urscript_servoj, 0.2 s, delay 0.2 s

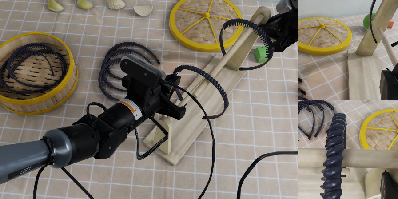R joints -4 126 -118 50 66 -77, 544 -187 194, 42 67 -62, 86 -52 2, 11. L joints -39 99 -53 -11 -26 1, 397 -4 169, 78 -54 -30, -53 -84 13, 3. Camera 6 0 753, 50 6 -86, 12 -99 0
servoj([-0.0726, 2.2000, -2.0653, 0.8705, 1.1568, -1.3417]) # right
rq_move(226) # right
servoj([-0.6740, 1.7248, -0.9201, -0.1853, -0.4549, 0.0109]) # left
rq_move(247) # left

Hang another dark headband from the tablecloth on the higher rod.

rq_move(239) # right
servoj([-0.6632, 1.9510, -1.1881, -0.1785, -0.4826, 0.0222]) # left
rq_move(255) # left
